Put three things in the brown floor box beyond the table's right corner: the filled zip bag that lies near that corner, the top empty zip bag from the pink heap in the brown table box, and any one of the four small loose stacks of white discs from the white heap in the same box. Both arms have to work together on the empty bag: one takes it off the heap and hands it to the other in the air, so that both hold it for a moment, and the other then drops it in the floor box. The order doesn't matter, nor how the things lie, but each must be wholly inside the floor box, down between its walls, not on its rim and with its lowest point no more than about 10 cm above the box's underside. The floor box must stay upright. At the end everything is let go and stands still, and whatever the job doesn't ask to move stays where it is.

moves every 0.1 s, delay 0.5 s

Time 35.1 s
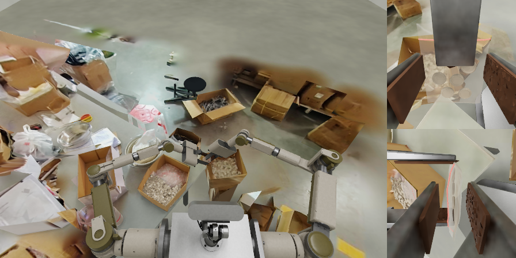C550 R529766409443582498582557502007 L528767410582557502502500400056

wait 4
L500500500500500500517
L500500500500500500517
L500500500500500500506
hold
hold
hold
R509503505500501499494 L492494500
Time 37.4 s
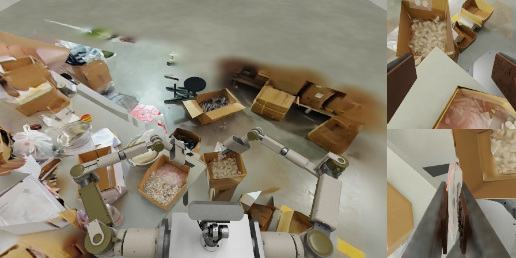C550 R561781428449586505586551493006 L502761401560580503510496401073

R498563501501505496494 L472501484497496518500
R498557500501504497494 L472507485498496517500
R498553499501504498494 L471512485498497517500
R499545498 L476525489498498512500
R499537498 L483536493499498507500
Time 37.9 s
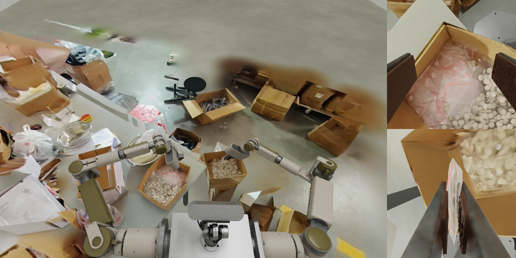C550 R566812434457589515588545483007 L484762393527596502519497402073

R499529498 L490531495499499504500
R500524498 L496523498
R500513499 L498511499
R500503499 L499503499
hold
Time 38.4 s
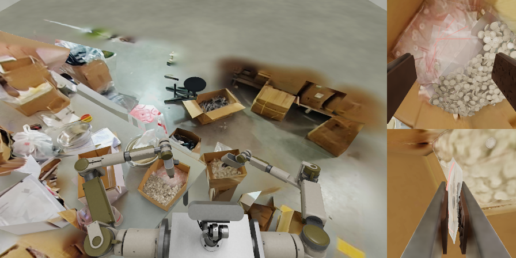C550 R566837435461590519588542479007 L470772387501600501525500403073

hold
R500500500500500500534 L500508500
R500500500500500500534 L500516500
R500500500500500500520 L499519499
L499521499
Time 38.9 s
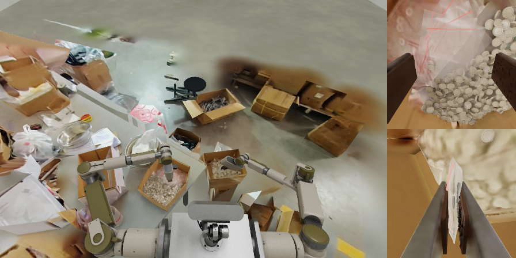C550 R566844434462590519588542479007 L469778386500600500525500403073

L500516499
L500510499
L500505499
hold
hold
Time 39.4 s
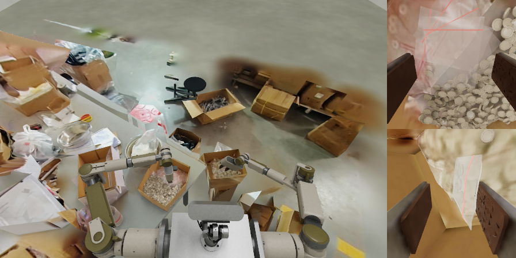C550 R566844434462590519588542479040 L469785387500600500525500403073

hold
L500501500
L500502501
hold
L500502500
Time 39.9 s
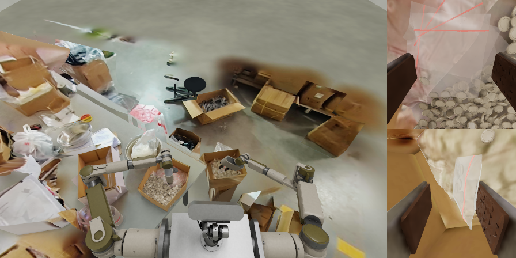C550 R566844434462590519588542479040 L469788386500600500525500403073

L500502500
hold
L500502500
L500503500
L500500500
L500500500
hold
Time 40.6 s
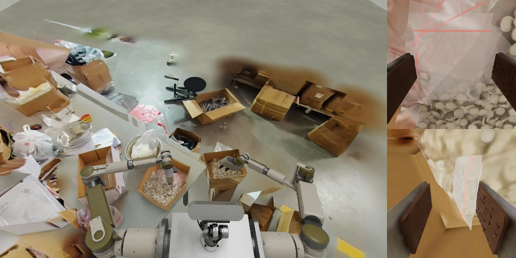C550 R566844434462590519588542479040 L469789386500600500525500403073

L500499500
L500498500
hold
R502496499
R504491498 L500499499
R507485497 L500499500500500500495
R509480497 L500500500500500500495
R509477496 L500500500500500500493
R509474496 L500500500500500500493
R507470496500498501500 L500500500500500500493
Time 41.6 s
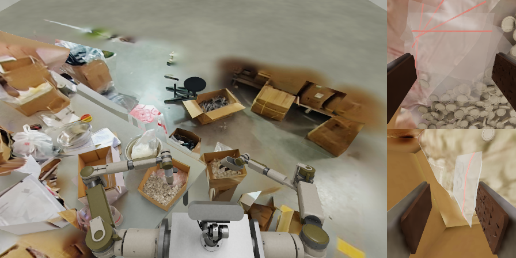C550 R566842434461590519588542479040 L469789386500600500525500403073

R504467495499497502500 L500500500500500500493
R500464495499496502500 L500500500500500500493
R497462495500495503500 L500500500500500500493
R496462495500495503500 L500500500500500500493
R497462494499496503500 L500500500500500500493
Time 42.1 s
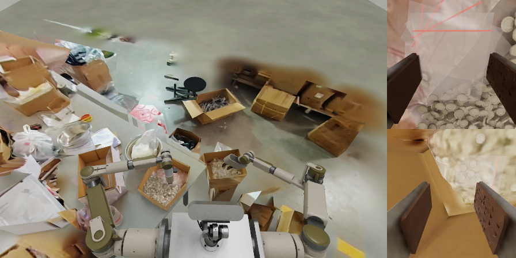C550 R570829431460590518588543480040 L469789386500600500525500403058

R497461494499496503500 L500500500500500500495
R497461495499495503500 L500500500500500500507
R496461495500495503500 L500490500
R496462495500496503500 L500481500
R495462494499496503500 L504469503501501496500
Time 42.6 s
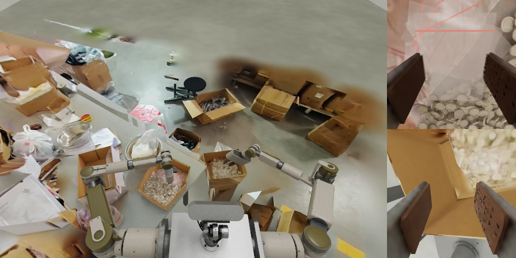C550 R568810427454588513587547486040 L469789386500600500525500403055

R495462494499495502500 L509460506502502492500
R493463494500495502500 L515463512502503487500
R490464494500496503500 L520468515503504482500
R487466492499497503500 L528478516503503482500
R485469492500497502500 L535487517503503482500
